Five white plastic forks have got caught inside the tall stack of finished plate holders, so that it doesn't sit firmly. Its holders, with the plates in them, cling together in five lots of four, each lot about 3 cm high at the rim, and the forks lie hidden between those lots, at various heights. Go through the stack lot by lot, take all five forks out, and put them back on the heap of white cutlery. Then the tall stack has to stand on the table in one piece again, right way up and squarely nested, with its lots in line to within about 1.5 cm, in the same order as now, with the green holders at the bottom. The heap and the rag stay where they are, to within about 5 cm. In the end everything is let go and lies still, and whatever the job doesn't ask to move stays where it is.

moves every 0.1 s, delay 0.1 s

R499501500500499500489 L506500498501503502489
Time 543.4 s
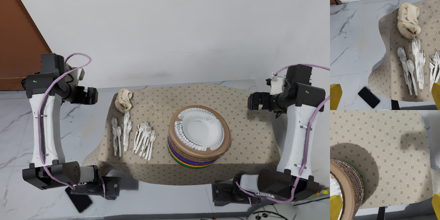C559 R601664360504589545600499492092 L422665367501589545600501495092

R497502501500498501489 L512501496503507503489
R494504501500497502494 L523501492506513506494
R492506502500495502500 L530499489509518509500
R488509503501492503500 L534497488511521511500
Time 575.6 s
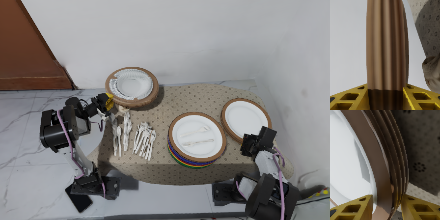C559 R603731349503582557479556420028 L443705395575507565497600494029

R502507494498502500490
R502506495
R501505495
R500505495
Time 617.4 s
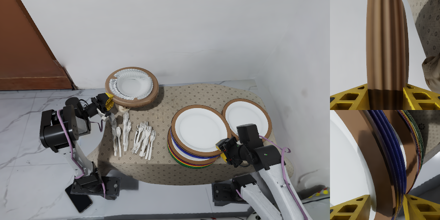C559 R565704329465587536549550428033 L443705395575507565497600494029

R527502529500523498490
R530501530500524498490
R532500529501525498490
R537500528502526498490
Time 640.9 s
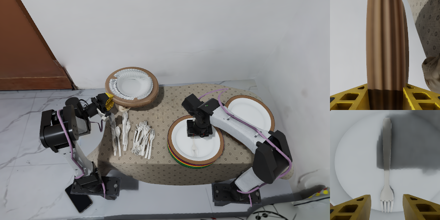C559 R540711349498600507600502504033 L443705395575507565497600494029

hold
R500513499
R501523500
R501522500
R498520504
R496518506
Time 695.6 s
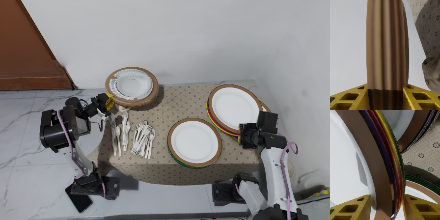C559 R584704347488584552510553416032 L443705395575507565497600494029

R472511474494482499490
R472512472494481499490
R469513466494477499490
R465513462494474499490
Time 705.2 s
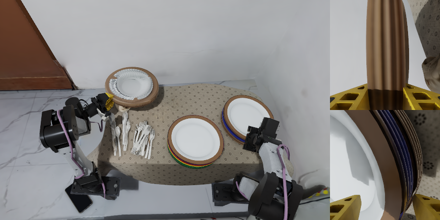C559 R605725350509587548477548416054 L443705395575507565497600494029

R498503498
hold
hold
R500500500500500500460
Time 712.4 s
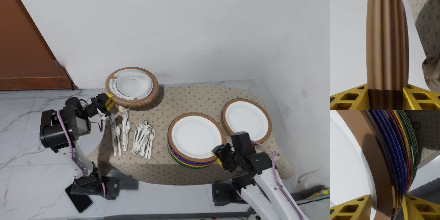C559 R562718326462586533556550434032 L443705395575507565497600494029

hold
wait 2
R500501499499500500523
R500501499499500500523
R501501499499500500521
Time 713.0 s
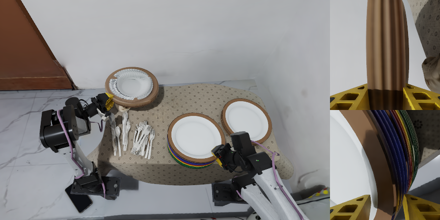C559 R560717327460585535555553435053 L443705395575507565497600494029

R504504496498500498500
R505505495497501497500
R505505495497500497500
R505505495497500497500
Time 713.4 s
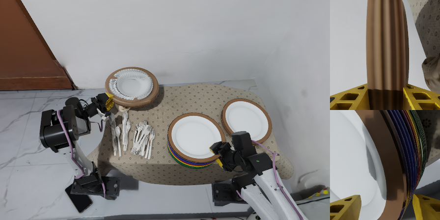C559 R560716327459584535555553435054 L443705395575507565497600494029

R505493495497500497500
R506480495498500497500
R512467500499504498500
R519462504500508498500
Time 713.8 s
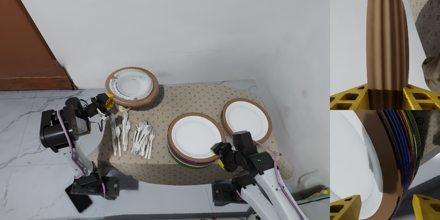C559 R562711326461585535555552434054 L443705395575507565497600494029

R527480508498514498500
R531498509497517498500
R532511512496520498500
R532514515497520499500
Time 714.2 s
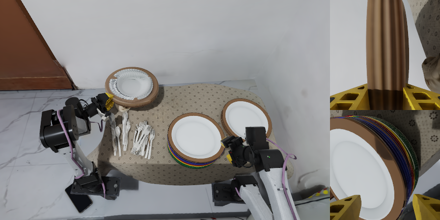C559 R573706330472586542539551423054 L443705395575507565497600494029

R532516519498521499500
R534515523500522498500
R535513526502523497500
R537512528502524497500
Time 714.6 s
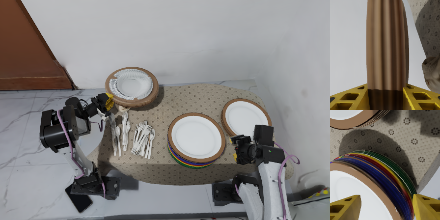C559 R584712335484588544518547414054 L443705395575507565497600494029

R539512529502526497500
R537511528502525497500
R528508522503520498500
R525505519504518497500
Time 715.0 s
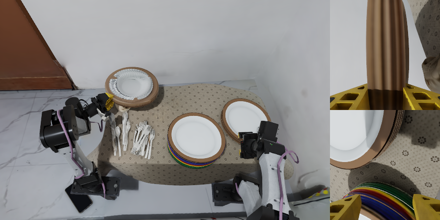C559 R593715341494589544501545410054 L443705395575507565497600494029

R523505516504516498500
R522505515503516498500
R520506513502514498500
R517505511501512498500
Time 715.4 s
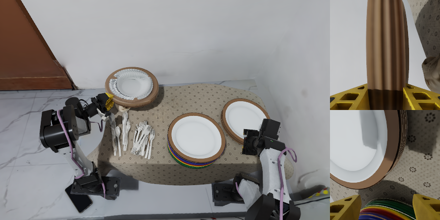C559 R598717345501589546490546412054 L443705395575507565497600494029

R515504509501511498500
R514504508501510498500
R513503507502509498500
R513503507502509498500
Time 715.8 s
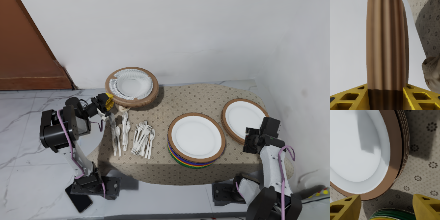C559 R601718346505589546484546413054 L443705395575507565497600494029

R512503506501508499500
R509503505501507499500
R507502503501505499500
R505500503501504499500
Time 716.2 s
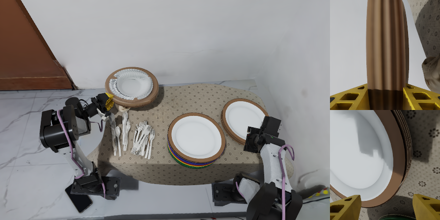C559 R603719347507589546480546414054 L443705395575507565497600494029

R505501502501503499500
R504501502501503499500
R504501502501503499500
R503501501
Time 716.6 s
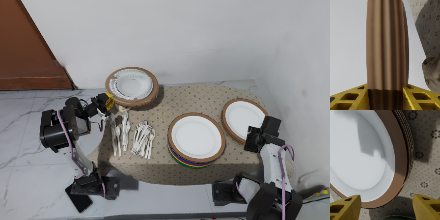C559 R604718348509588547479548415054 L443705395575507565497600494029

R502502500
R501502499
R500502499
hold
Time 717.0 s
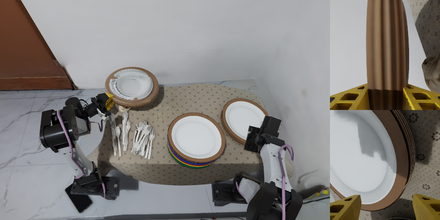C559 R604719348509588547478547415054 L443705395575507565497600494029

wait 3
R499508501
R499516503500501500500
R498523504
R499521506
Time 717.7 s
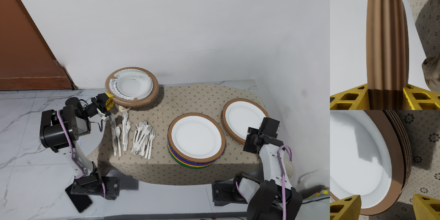C559 R604724347509589544476545414054 L443705395575507565497600494029

R499515509503501499500
R500509511504501499500
R500505510504501499500
R500504508503500499500
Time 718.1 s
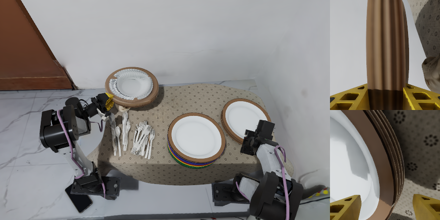C559 R604729349510589545475546415054 L443705395575507565497600494029

R500505506
R499507504
R499508503
R499507503
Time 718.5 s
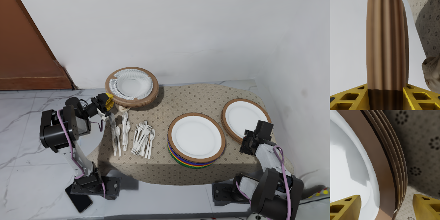C559 R604732349510589545475546415054 L443705395575507565497600494029

R499503503
R499500503
R499498503
R498499502
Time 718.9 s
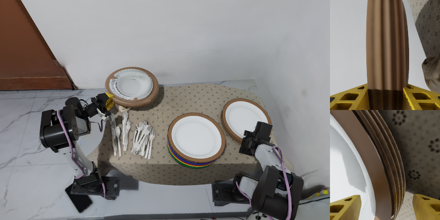C559 R605733349511588546475547415054 L443705395575507565497600494029

R498499502
R498499501
hold
hold
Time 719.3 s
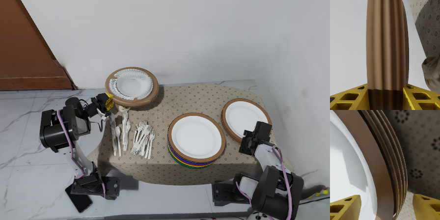C559 R604733350510588546476547415054 L443705395575507565497600494029

R500500500500500500460
R500500500500500500460
R500500500500500500465
R500500500500500500467
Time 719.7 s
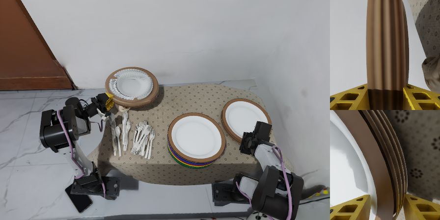C559 R604733350510588546476547415033 L443705395575507565497600494029

R500500500500500500467
R500500500500500500467
R500491500
R500483500
R500466501
R501450503
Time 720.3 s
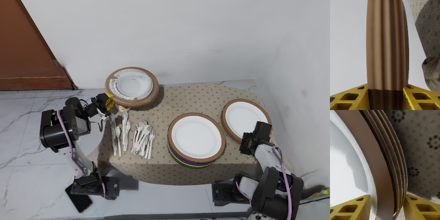C559 R603730348509590543475544414033 L443705395575507565497600494029

R502437507504500499490
R503431509506500498490
R502431509506500498469
R501433507505500499469
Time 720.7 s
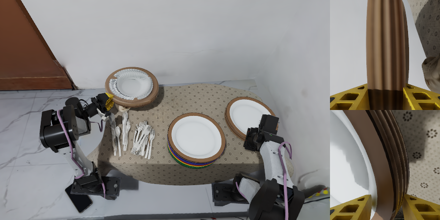C559 R604715348510590543475544414031 L443705395575507565497600494029

R501443505504500499469
R501452504504500499490
R501467504504500499490
R501478504504500499490
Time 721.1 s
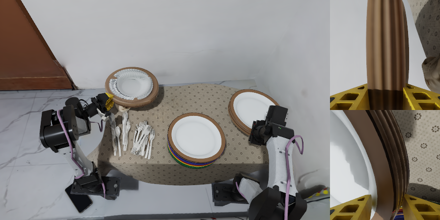C559 R604702348510590542475543413031 L443705395575507565497600494029

R502483507505500499490
R502483509506499498490
R503481512508499498490
R504480514509500498490
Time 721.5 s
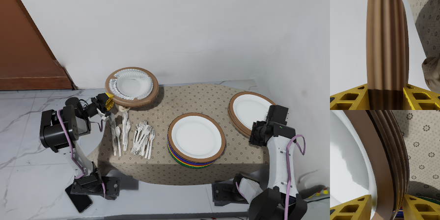C559 R603702347509591540474541413031 L443705395575507565497600494029

R504482514509500498490
R503486511507500498490
R502491508505500499490
R501494505504500499490
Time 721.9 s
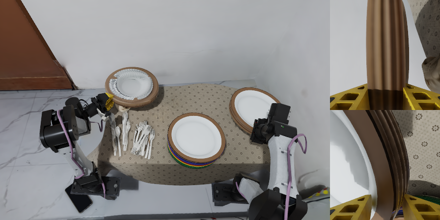C559 R604699349510589544475545414031 L443705395575507565497600494029

R500496503
R500497502
hold
hold
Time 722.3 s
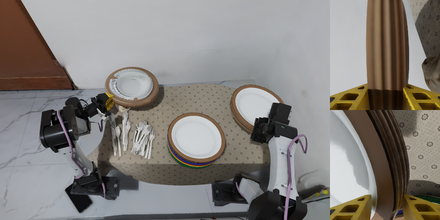C559 R604698350511588547475548416031 L443705395575507565497600494029

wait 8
R494502498499497501490
R489502497499494501490
R477502493500488501490
R467502489500483502490
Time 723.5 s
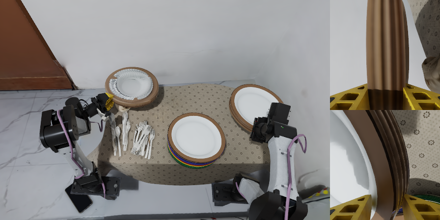C559 R602697350510587548478549415031 L443705395575507565497600494029

R459504483499478502490
R456507478497476503490
R467510479495482502490
R468512476494481502490
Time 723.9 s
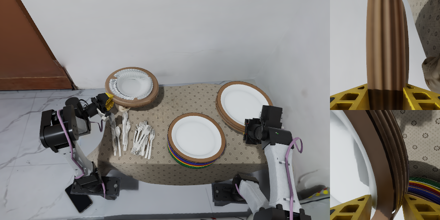C559 R589696348496585553497553415031 L443705395575507565497600494029

R467511474495479501490
R464511469496475501490
R463510467496473502490
R466510465496472502490
